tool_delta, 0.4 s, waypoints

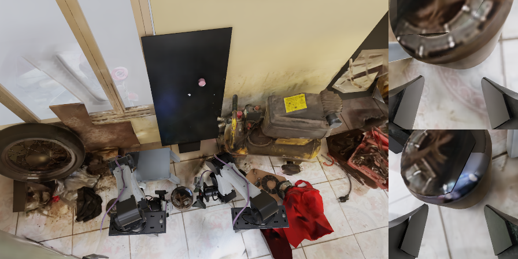R 16 1354 278, -90 43 -7, 9 33 94, 86. L -134 1372 266, 78 54 31, 15 33 -93, 86. Camera 1413, 1 89 46, 100 -1 0

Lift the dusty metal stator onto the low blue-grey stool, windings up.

R502500501501497499501 L511495500502506503501
